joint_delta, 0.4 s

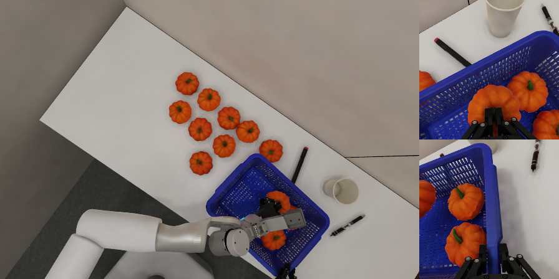R joints -4 23 -1 -122 65 45 -32, 463 -223 92, 78 19 -59, -6 -92 -38, 17. L joints -73 15 74 -74 -93 43 37, 595 -62 127, 58 -34 -74, -51 -86 0, 5. Camera 566 191 1012, 6 5 -100, 63 -78 0

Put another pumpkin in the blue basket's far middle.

R500500500500500500500483 L520494523528531471466495
